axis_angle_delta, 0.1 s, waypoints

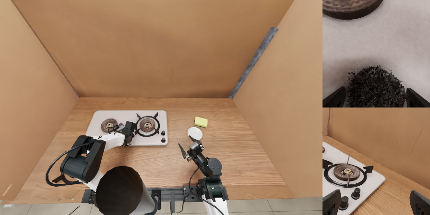R 219 -159 209, 85 52 1, 50 -82 27, 71. L 341 231 41, 49 35 -80, 62 -79 3, 65. Camera -67 -14 834, 65 -2 -76, -2 -100 1

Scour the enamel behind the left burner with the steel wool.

right position: 0.1 -0.1 -0.1; rotation: -0.67 -0.14 -0.73 0.7; gripper: 7.2
left position: 0.1 0.0 0.0; rotation: -0.16 0.85 -0.50 0.5; gripper: 5.2
